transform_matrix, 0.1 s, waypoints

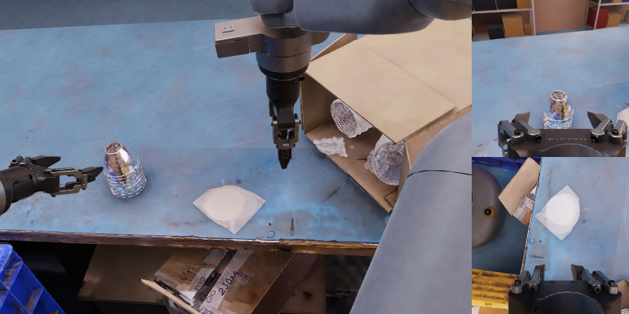R 554 -130 136, -1 7 -100, 98 17 0, 41. L 523 213 143, 80 -21 -56, -25 -97 0, 89. Camera -2 -204 719, 67 18 -72, 13 -98 -13
right matrix: -0.174 0.985 -0.011 0.554 0.982 0.174 0.069 -0.130 0.070 0.001 -0.998 0.136; gripper: 0.041
left matrix: 0.542 -0.254 0.801 0.523 -0.140 -0.967 -0.212 0.213 0.828 0.003 -0.560 0.143; gripper: 0.089

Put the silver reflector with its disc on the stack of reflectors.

right matrix: -0.173 0.985 -0.009 0.554 0.982 0.174 0.069 -0.129 0.069 0.003 -0.998 0.135; gripper: 0.040
left matrix: 0.543 -0.260 0.798 0.505 -0.147 -0.966 -0.214 0.213 0.826 -0.001 -0.563 0.166; gripper: 0.090
